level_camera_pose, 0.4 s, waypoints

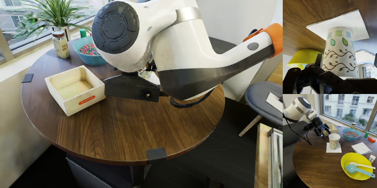R 25 312 476, 16 66 74, -99 5 16, 88. Camera 400, 6 67 74, 100 -10 0
R506578369516566574401505516088

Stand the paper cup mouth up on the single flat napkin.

R505571361518567572402507519088
